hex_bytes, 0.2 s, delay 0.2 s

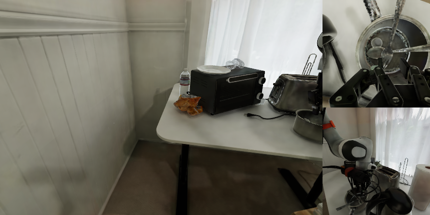R 665 316 582, -5 98 -21, -99 -7 -8, 37. Camera 416, 0 45 89, 100 1 0

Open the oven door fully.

68A99067B92D7C6432A0E
